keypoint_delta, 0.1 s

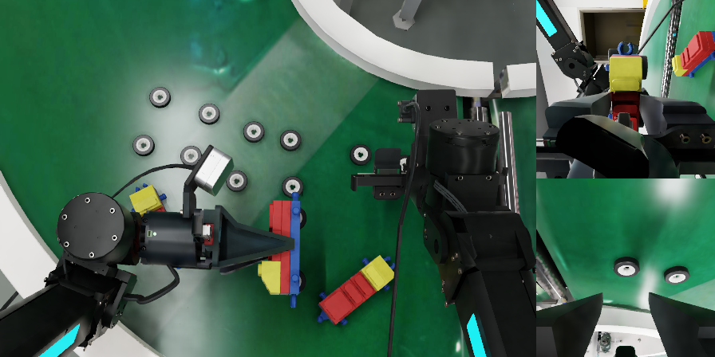R 179 706 204, 0 82 57, -100 0 -1, 44. L 12 616 84, 100 0 -3, 0 100 -1, 31. Camera 750, 0 97 24, 100 0 0

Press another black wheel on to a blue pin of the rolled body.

R500500500505500500496500500 L499501501501485501501515500
